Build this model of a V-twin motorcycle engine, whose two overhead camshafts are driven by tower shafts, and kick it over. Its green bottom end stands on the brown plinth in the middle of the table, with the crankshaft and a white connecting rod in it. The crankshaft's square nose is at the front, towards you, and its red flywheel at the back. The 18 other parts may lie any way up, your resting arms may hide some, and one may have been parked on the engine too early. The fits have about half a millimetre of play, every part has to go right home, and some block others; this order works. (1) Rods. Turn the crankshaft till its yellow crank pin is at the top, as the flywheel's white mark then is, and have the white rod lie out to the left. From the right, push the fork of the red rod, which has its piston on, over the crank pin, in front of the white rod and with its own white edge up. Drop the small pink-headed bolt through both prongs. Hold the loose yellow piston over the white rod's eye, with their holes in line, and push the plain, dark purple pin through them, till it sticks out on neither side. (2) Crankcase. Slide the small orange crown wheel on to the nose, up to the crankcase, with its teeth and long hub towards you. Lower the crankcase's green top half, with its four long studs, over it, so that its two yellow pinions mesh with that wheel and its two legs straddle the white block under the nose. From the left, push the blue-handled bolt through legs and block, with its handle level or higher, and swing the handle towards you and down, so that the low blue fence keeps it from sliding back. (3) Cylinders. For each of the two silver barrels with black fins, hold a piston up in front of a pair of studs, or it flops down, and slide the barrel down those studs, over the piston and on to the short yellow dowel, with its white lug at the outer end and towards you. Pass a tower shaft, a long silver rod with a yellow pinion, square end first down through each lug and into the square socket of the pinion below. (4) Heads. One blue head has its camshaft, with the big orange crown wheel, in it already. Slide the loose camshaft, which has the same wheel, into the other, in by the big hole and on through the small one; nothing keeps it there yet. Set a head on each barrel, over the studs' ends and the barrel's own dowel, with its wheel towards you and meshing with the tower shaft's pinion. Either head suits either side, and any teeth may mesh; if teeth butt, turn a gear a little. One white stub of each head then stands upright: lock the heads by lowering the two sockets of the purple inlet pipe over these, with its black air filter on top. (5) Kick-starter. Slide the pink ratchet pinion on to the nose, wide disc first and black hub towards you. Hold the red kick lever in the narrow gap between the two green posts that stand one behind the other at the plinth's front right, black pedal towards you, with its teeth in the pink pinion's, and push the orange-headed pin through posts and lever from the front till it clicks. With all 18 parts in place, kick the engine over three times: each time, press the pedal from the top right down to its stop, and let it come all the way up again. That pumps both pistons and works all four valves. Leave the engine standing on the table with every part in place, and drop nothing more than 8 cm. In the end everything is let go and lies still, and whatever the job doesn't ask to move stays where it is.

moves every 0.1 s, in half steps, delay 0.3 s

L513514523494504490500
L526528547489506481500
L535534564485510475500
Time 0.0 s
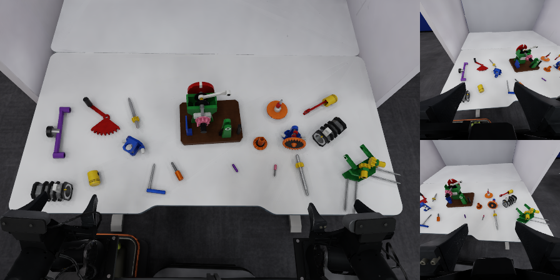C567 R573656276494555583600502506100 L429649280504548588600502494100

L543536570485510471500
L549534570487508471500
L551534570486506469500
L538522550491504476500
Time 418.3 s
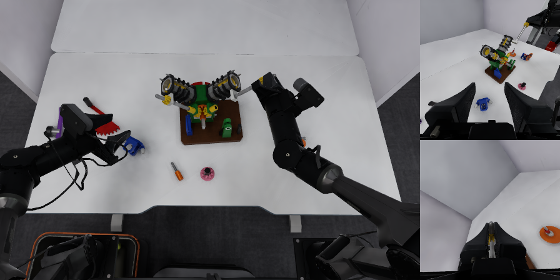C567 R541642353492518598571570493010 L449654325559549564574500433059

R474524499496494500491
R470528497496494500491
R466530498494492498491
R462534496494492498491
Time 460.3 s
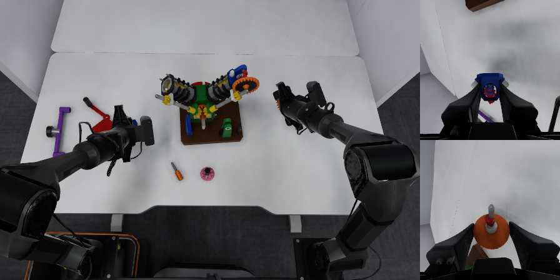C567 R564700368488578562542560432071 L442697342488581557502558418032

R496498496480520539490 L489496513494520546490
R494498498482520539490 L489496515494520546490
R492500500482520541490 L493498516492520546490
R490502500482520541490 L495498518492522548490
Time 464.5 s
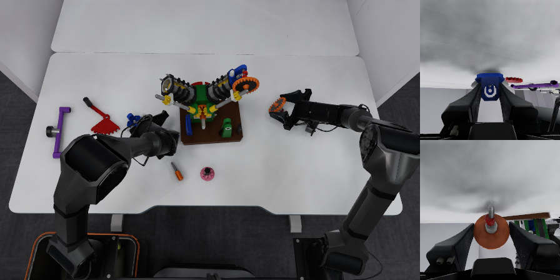C567 R561704368430554546445500416071 L446705349448565555428501430032

R494504500 L498512500498500502490
R496502500 L498512500
R498502500 L498510500
L498508500
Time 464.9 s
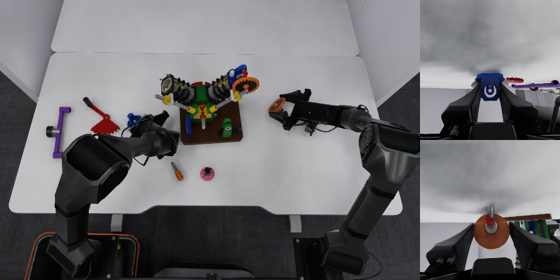C567 R561705368429554546446501416071 L446706349448565555428501431032

R498502500 L498506500
R498502498 L498506498
L498506498
L498506500
L498504500
hold
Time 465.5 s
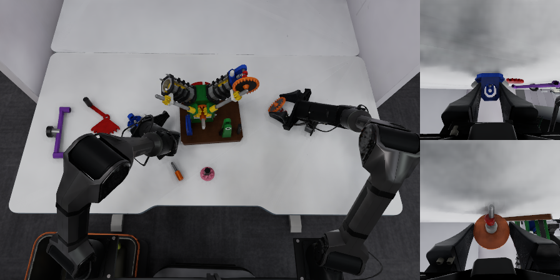C567 R561705369429554546446501416071 L446707349447565555428500431032

hold
hold
R498502500500500500523 L500502500500500498525
R498502500500500500523 L500502500500500498525
R500502500500500500519 L500502498500500498520
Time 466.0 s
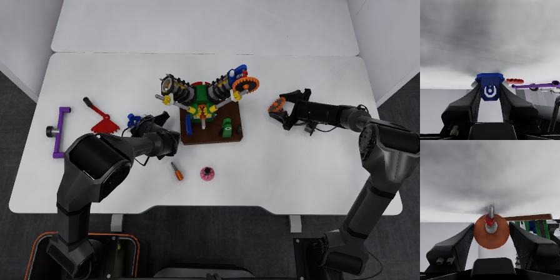C567 R561705368429554546446501416071 L446707349447565555428500431032

hold
hold
hold
hold
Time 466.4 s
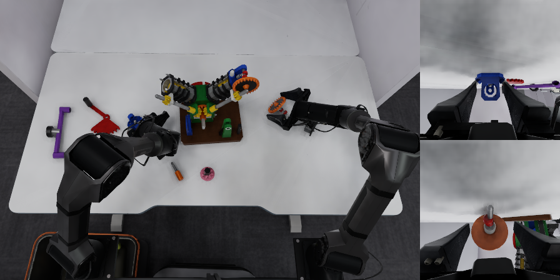C567 R560705368429554546446501416093 L446707350447564555428500431055

hold
hold
hold
hold
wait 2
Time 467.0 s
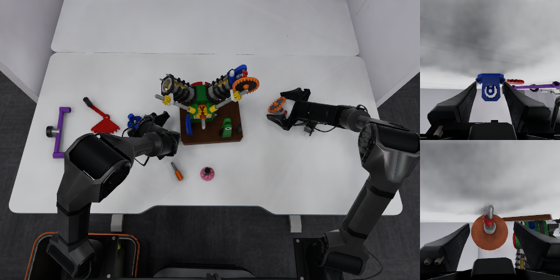C567 R560705368429554546446501416093 L446707349448565555428501431055

hold
hold
hold
hold
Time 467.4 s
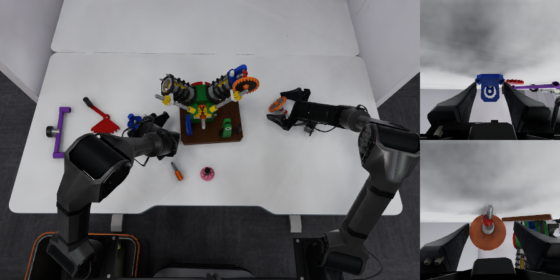C567 R560705368429554546446501416093 L446707349448565555428500431055

hold
hold
R514490489 L514488489
R529480481 L525478479
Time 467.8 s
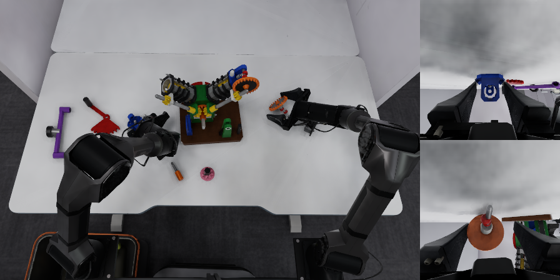C567 R560705368429554546446501416093 L446707349448565555428500431055

R533474476504496496500 L527472475500500494500
R529470479508490492500 L525468473502496490500
R515478483513478483500 L509468478505490478500
R505484488519468477500 L501470482508484468500
R502486492523462471500 L495474484510480459500
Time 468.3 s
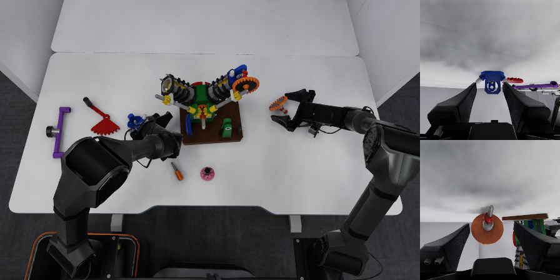C567 R565703366430554546446502416093 L450703347451566556428505431055

R502486496525460469500 L491478486512476457500
R502486496525458469500 L487482487512474457500
R498486496525458469500 L487482487512472457500
R498488494525458469500 L487484487510470457500
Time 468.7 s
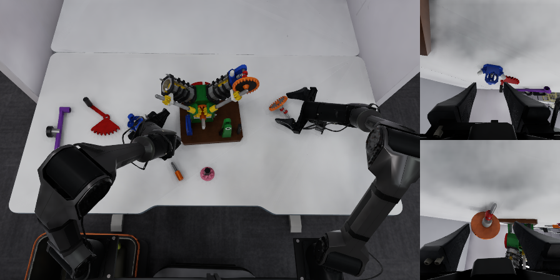C567 R566702365430559540462516409093 L450698344459572557436522426055

R498488494525458469500 L487486487510470457500
R500488496524458467500 L485488489510470459500
R500486498524458467500 L485490489510468461500
R502486498524458467500 L488490491510468463500
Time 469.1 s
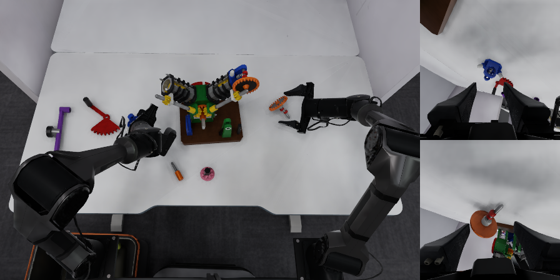C567 R566702364432566532486531406093 L448694343467576556455540420055

R504486498524458467500 L488490491510466463500
R504486500524458467500 L488490491510464463500
R504486500524458467500 L486490491510464463500
R506486502524458467500 L486492493510462463489
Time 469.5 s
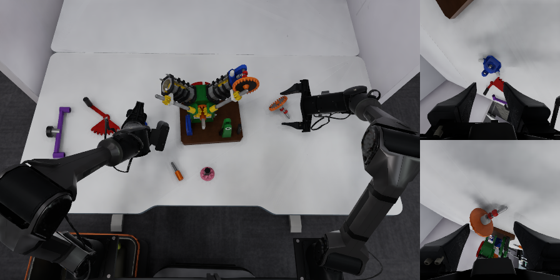C567 R566702364437573526512542410093 L445691341473578556478551417055

R508486504524458467500 L486492493510462465489
R510484506524458467500 L488492495510462465494
R510484508524458465500 L488490495512462465500
R510482510524460465500 L488492497512460465500
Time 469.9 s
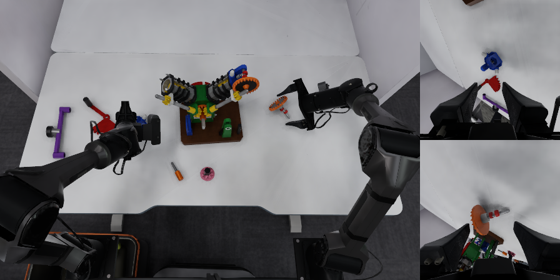C567 R566702363443580521538548421093 L442689340476580555505558419045

R510482510524460465500 L488492499510460465500
R513480513524460465500 L488492501510458467500
R515478517524460465500 L488492501510458467500
R515478519526460465500 L490492500510458467500
